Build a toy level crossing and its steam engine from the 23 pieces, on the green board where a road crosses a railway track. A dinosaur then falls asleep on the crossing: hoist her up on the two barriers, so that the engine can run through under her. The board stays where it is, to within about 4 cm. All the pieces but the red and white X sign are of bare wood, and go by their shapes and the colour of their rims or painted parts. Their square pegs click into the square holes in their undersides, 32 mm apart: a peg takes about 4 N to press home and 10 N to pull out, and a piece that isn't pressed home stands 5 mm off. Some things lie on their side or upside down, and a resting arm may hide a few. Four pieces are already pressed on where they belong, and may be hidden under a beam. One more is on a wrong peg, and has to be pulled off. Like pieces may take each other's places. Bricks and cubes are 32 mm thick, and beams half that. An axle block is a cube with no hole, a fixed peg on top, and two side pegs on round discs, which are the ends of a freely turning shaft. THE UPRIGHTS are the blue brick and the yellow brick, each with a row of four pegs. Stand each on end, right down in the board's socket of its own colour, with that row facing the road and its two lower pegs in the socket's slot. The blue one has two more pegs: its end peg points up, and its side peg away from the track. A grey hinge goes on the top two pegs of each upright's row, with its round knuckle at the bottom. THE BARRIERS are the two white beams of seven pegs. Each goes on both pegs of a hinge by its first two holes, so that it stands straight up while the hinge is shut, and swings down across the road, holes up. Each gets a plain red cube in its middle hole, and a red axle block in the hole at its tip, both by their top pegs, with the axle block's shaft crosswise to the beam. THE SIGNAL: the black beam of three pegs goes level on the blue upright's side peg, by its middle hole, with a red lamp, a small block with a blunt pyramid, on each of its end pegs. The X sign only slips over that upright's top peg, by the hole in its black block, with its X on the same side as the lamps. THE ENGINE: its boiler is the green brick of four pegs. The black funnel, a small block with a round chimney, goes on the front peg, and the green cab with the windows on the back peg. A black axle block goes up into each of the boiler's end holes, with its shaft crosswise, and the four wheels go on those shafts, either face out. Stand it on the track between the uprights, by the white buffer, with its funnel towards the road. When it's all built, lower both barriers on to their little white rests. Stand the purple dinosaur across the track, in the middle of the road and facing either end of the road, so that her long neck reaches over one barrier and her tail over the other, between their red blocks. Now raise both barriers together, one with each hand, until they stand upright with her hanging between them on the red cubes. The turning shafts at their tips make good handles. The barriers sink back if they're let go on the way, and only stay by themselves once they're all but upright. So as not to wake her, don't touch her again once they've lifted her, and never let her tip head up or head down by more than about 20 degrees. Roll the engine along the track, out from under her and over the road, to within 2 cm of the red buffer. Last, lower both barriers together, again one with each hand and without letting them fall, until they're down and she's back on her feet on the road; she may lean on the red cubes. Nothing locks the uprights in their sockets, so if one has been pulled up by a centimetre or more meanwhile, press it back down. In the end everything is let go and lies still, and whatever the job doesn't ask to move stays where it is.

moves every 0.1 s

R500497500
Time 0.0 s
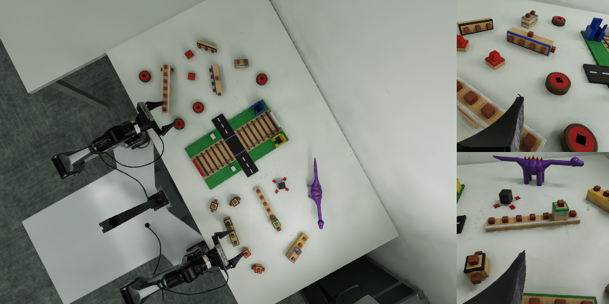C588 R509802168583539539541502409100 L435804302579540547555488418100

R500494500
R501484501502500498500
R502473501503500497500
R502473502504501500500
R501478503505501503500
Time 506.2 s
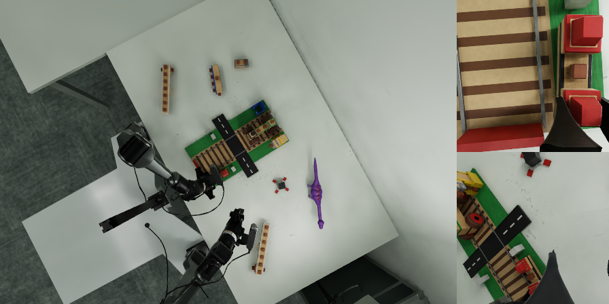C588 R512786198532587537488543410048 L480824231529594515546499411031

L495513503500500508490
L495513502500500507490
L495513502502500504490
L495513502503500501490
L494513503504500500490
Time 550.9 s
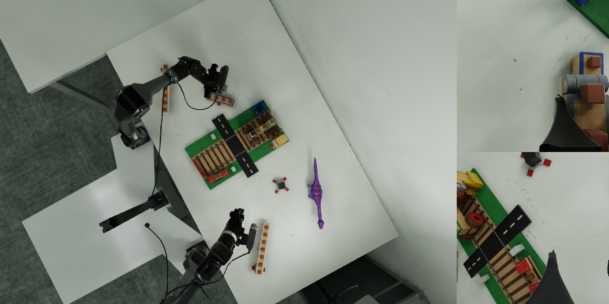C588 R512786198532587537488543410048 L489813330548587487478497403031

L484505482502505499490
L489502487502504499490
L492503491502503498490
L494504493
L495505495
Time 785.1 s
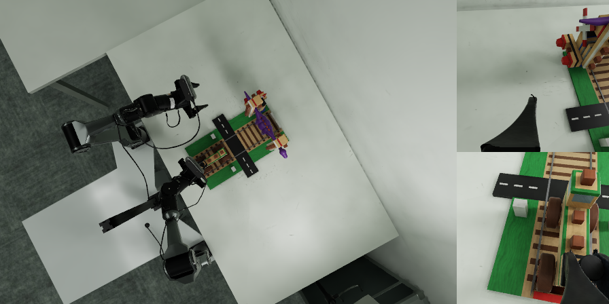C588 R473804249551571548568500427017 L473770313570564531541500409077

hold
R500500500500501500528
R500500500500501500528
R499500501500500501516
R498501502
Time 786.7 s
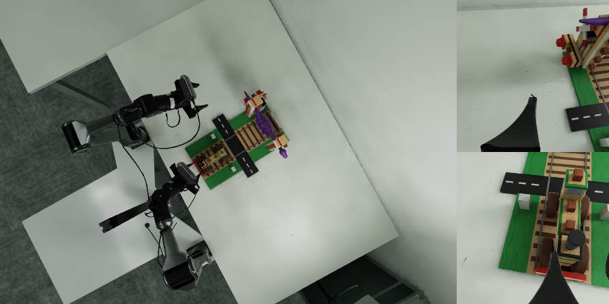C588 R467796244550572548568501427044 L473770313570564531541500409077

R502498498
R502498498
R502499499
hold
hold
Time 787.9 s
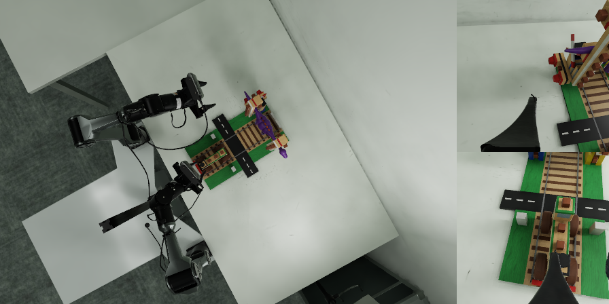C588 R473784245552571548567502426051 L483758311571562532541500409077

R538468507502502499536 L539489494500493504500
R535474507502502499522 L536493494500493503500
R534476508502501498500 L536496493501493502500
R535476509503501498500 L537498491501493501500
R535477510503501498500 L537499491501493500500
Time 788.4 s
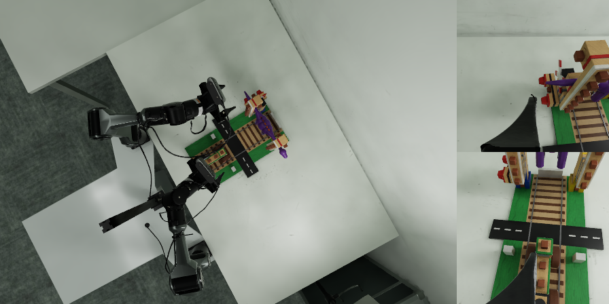C588 R488773248555569547564502423080 L500752307570561537547500412077

R535477511504501497500 L538502490502493499500
R534476513505501497500 L538504490502494498500
R533477513504501497500 L537506489502494497500
R535479514504501496500 L530510495501495498500
R536481515503501496500 L524513501501496499500
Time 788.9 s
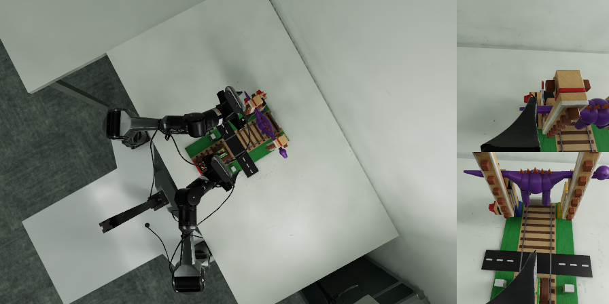C588 R503763251560564548560503420080 L515753302570557543552499415077

R535482515503501495500 L520514504501497500500
R536483516503501495500 L514510504
R537483516503501494500 L508506503
R538484517503501494500 L503504502
R539486518503501494500 L502503502
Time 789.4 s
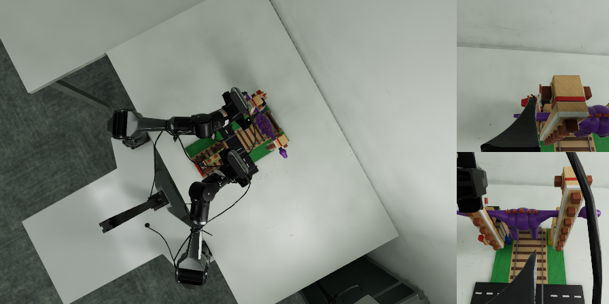C588 R518755255566558547557502418080 L519755302570557544554499416077

R541487519503502494500 L502503502
R540489519503502494500 L501503502
R537495519502501494500 L501502501
R532499518502500495500
R527501517501500495500
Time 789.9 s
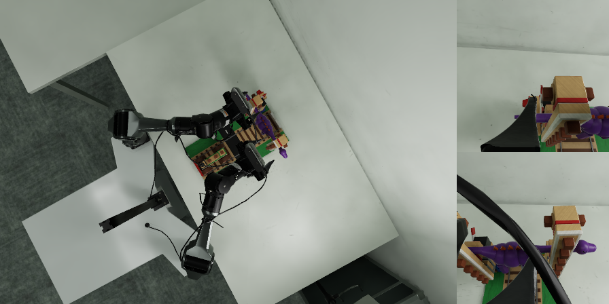C588 R533753261571553546553501415080 L519756303569557544554500416077

R523501515501500496500
R516500512501499496500
R513502510501498497500
R511503510501498498500
R511504510
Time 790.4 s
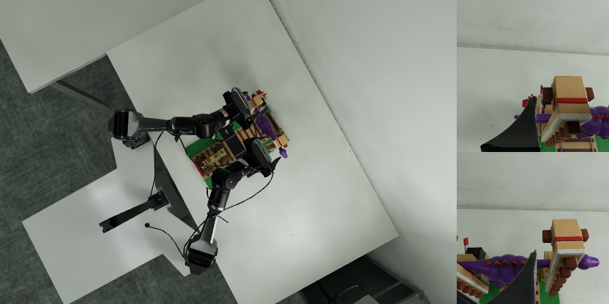C588 R538754264573552545553500415080 L519756303569557544554500416077

R510504510
R509504510
R509505510
R508505510
R506504508
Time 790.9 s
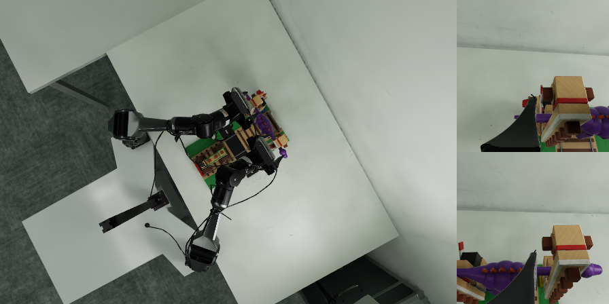C588 R541756265573552545553499415080 L519756303569557544554500416077

R503502507
R502501506
R502501506
R502501506
R502501506
R501501505
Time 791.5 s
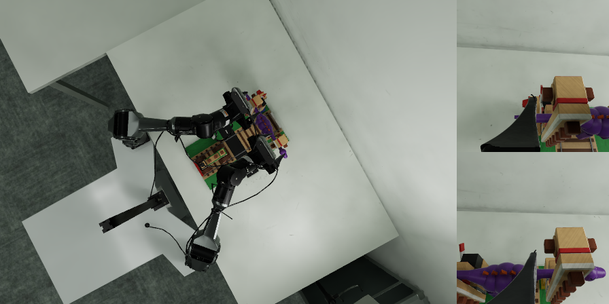C588 R542756266573551546554499416080 L519756303569557544554500416077

R500500503
hold
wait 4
R504504502 L502505502
R507507504 L505509504
R511511507501501500500 L508512506
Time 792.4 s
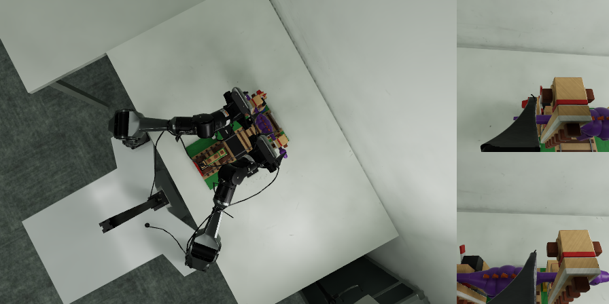C588 R543758268573551546554500416080 L520757303570556544554499416077

R512511507 L510514508
R510509507 L509514507
R509506505 L508512506
R508504505 L506510505
R507504504 L506508505
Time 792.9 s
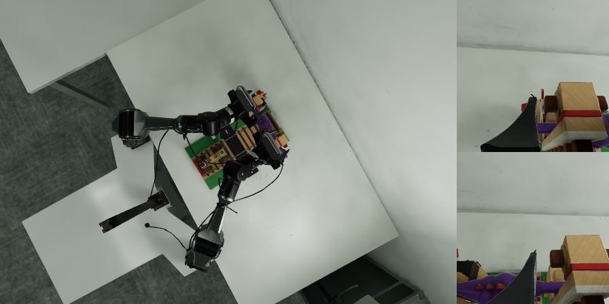C588 R547762270573551546554500416080 L523761305569557544554499416077

R506503503 L505506504
R506503503 L505506504
R506503503 L505506504
R505502503 L505503504
R503501502 L503501503
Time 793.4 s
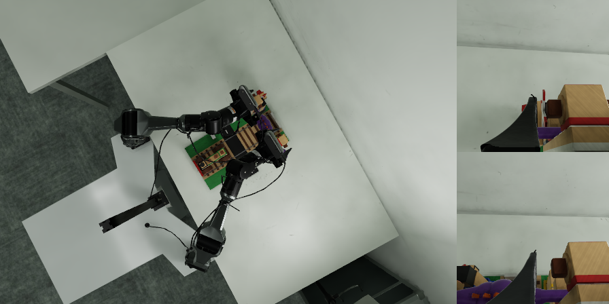C588 R549763271573551546553500415080 L525764307569557544554500416077

L502500502
L501499501
hold
R500500500500500499460 L501499501500500500460
R500500500500500499460 L500499501500500500460
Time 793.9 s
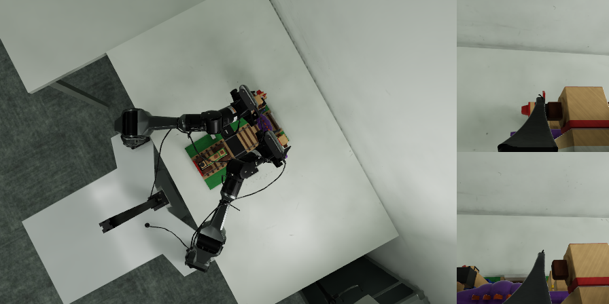C588 R549763272573550546553501415062 L525764307569557544554500416061

R500500500500500500460 L500499501500500500460
R500500499499500499460 L500500500500500500460
R500500499499500499460 L500500500500500500460
R500500499500500500460 L500500500500500500460
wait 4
R498501499 L498500499
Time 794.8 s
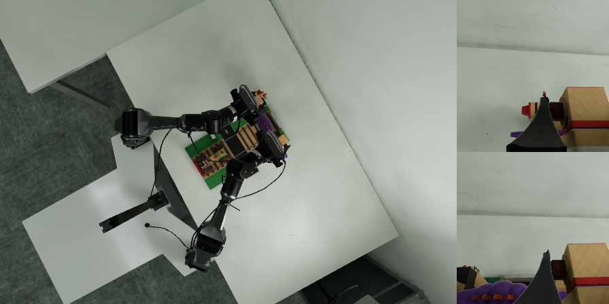C588 R549763272573550547554500416057 L525764307569557544554500416057

R496501499 L497501497500500501490
R494501498499500501490 L495501496
R493501496 L493501495499500501490
R491502494498501502490 L489502494499499502490
R488502492498501503490 L486502492498499503490
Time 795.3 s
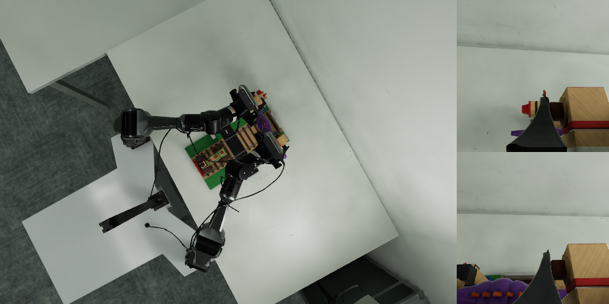C588 R548763271573551546554501416057 L524764307569557544554500416057

R485503490498501503490 L482503490498499504490
R482504488497501504490 L479503488498499504490
R479505486497501504490 L475505486497499505490
R476506485497501505490 L473507484497500505490
R473508483496501506490 L470509482496500506490
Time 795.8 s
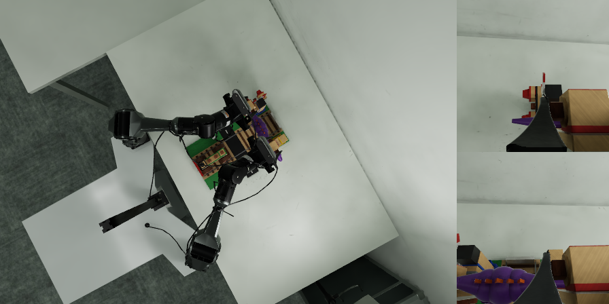C588 R541764266571555545553500415057 L518764302567561543554500416057

R472510482496501506490 L468511481496499506490
R469513480496501506490 L466514480496499507490
R468516479496501507490 L465517479496499507490
R467519479496500507490 L464520479496499507490
R467522479495500507490 L464523478495500508490
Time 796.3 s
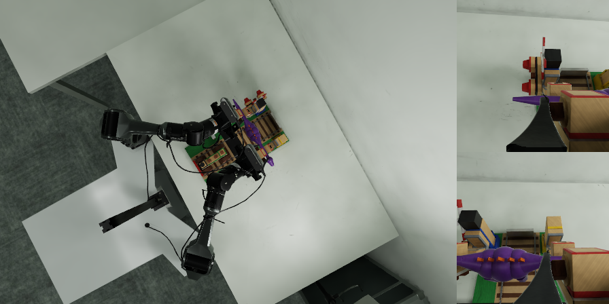C588 R529769258566562543554500416057 L505769294562568540554500416057

R467526479495501507490 L464527479495500508490
R468528479495501507490 L465530479495499508490
R469531481495501508490 L467534480496499508490
R471533483495500507490 L469536480496500508490
R474535485496500507490 L473538483496500507490
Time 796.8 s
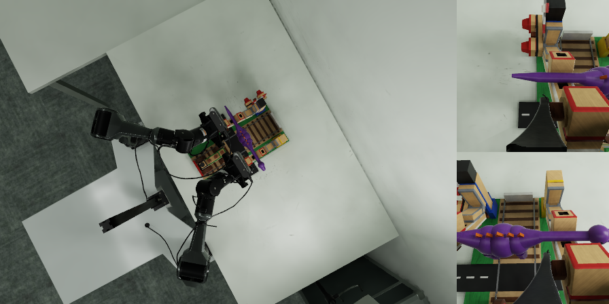C588 R516781251560570538553500415057 L493781286555575536554500416057

R476537486496500507490 L475539485496500507490
R479536489496500507490 L479539487496500506490
R482536491496500506490 L483539488496500506490
R485534493497500506490 L486537491496500505490
R488534494497500505490 L488535492496500505490
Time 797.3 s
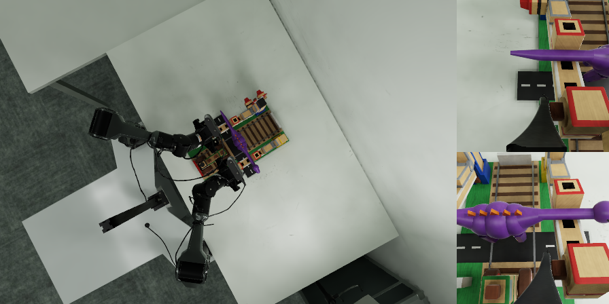C588 R509796246554577535553500416057 L485796281549581532554500416057

R491533495497500505490 L491534494497500505490
R494530496497501504490 L493532496498500505490
R497520498498501503490 L496522498499500503490
R498516499498501502490 L497518499499500502490
R498515500 L498516500499500502490
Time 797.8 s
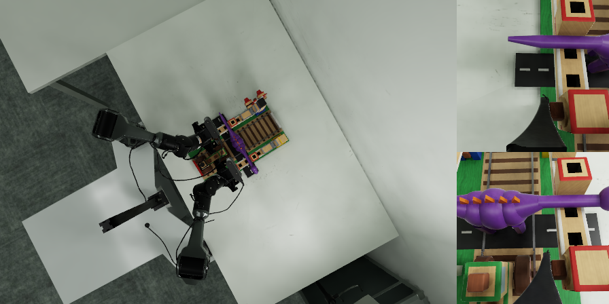C588 R507805244550580532553500415057 L483805280544585529555500416057

R498514500498500502490 L498515500
R499513500 L499514501
R500511500 L499512501500500501490
R500511500498500501490 L499511501500500502490
R500508500 L500508502
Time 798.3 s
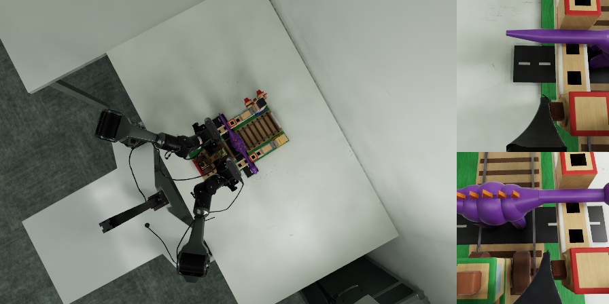C588 R506810244549581531553500415057 L482810279543586528555500416057

R500508500 L500507502
R500508500499500501490 L500508502499500501490
R501508500 L500507502
R501507500 L500506502
R501505500 L500504502
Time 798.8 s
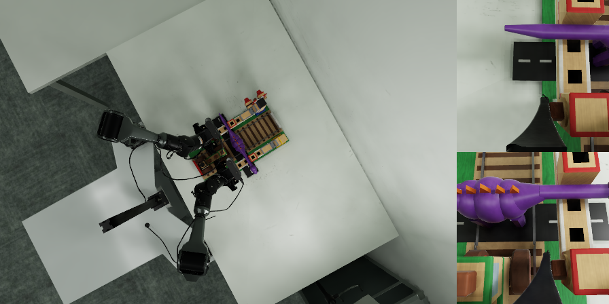C588 R506812244548582531554500416057 L482812279542587528555500416057

R501503500 L500503502
R501502501 L500502502
R501502500 L500502502
R501502500 L500502502
L501502502
L501501502
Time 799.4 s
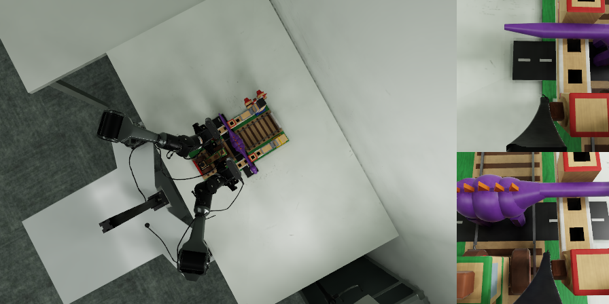C588 R506812244548582531554500416057 L482812279542587527555500416057

hold
hold
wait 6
R500500500500501500522 L501500501501500500521
R501500500500501500522 L501500501501500500521
R500500500500500500518 L501500501501500500518
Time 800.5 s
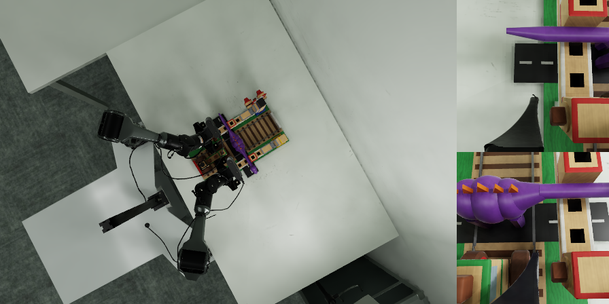C588 R507813244548582530554500416077 L483813280542586528555501416076

hold
R498499501 L498499498
R498499500 L498500498
L498500499
R493490497 L493489496
R487480494 L488478492
R483470490 L484465490
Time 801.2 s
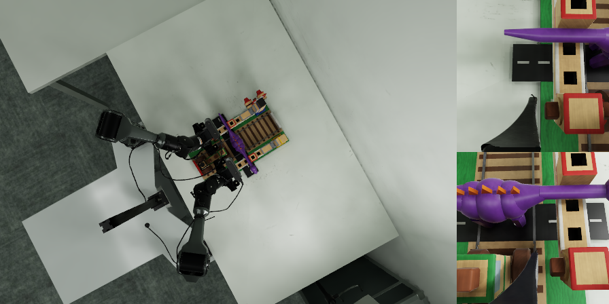C588 R505809243548582531554500416078 L482809278543586528555500416077

R480465487 L481458492501500500500
R483464482500499497500 L483461499504502495500
R487464478502499494500 L486465506508503490500
R490469472505496489500 L490473510510505486500
R493475467507494486500 L492478513512506483500
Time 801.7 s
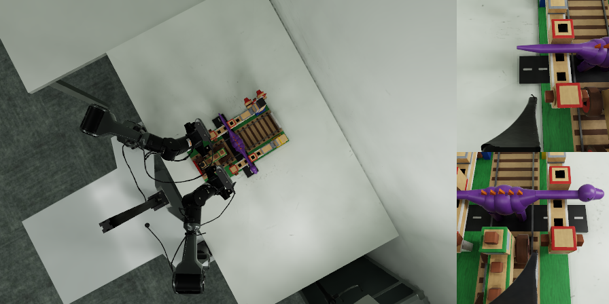C588 R499795236553576537557500418078 L477795279553578533552501414077

R493481466509491485512 L493482509511509482513
R493485469510490485512 L495483503509512482513
R495490480508492490506 L497488499505510487507
R494491485507491492500 L497490495503511489500
R492491488507491494500 L495491493503511490500
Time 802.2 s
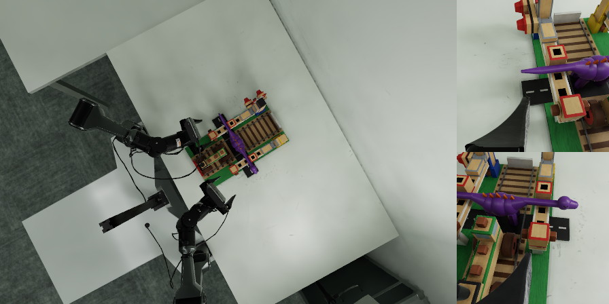C588 R497789225560562551565499424089 L475790280571563532540501409090

R491492487507490494500 L494491492503511490500
R493495491505493496500 L496493494502509493500
R494489492503494497500 L495487494502508494500
R494483492503494497500 L493482493502509495500
R496486493501495498500 L494485496502507497500
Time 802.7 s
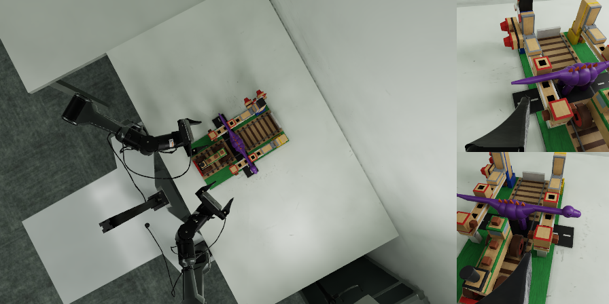C588 R494783222557555561573501431089 L473784278580555525530499405090

R498494494499497499500 L496493498502504499500
R499501495 L497499498
R500502497 L498499499
R500502497
R500502497
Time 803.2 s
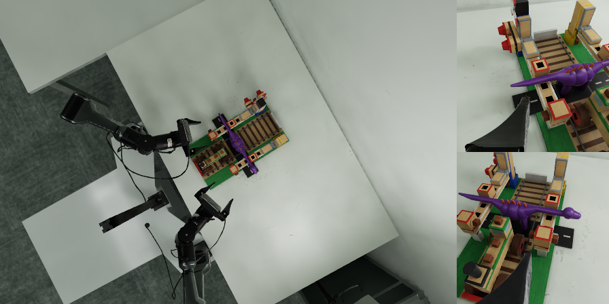C588 R494782222556555562574500433089 L473783277581554523528500404090

R500502498
R501502498
R501501498
hold
hold
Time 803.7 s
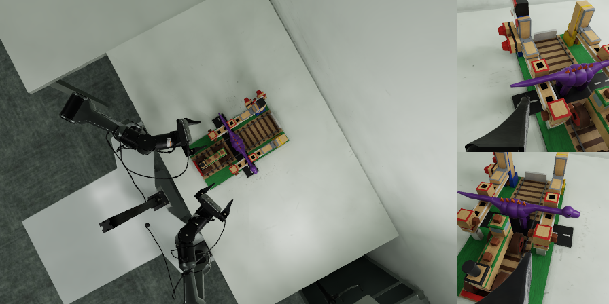C588 R494783221556555562574500433089 L473783277581554523527500404090

hold
hold
hold
hold
hold
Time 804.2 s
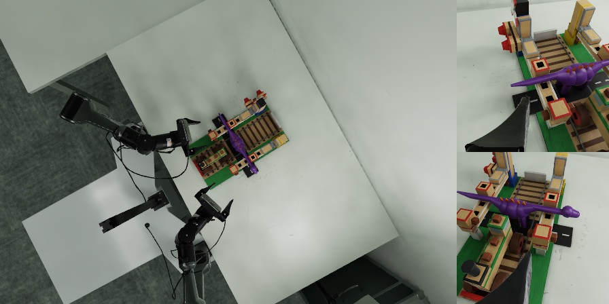C588 R494783221556555562574500433089 L473783277581554523527500404090

hold
hold
hold
hold
hold
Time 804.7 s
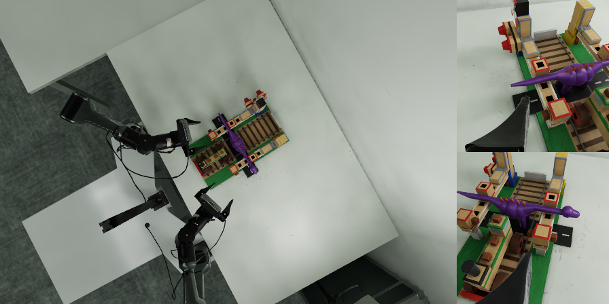C588 R494783221556555562574500433089 L473783277581554523527500404090

hold
hold
hold
hold
hold
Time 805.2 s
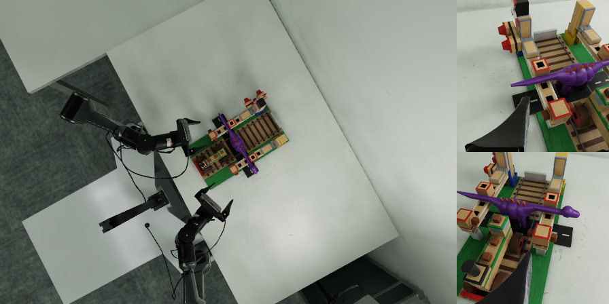C588 R494783221556555562574500433089 L473783277581554523527500404090

done
